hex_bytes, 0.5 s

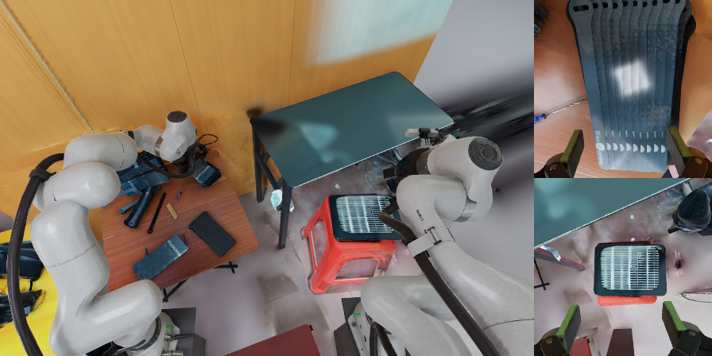R 410 751 523, -4 88 47, 100 2 5, 91. L -326 1077 792, -1 100 6, 64 -4 77, 91. Camera 1140, -1 82 57, 100 1 0

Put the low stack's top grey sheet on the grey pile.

8008008008008008000007FF7FA813800800800000
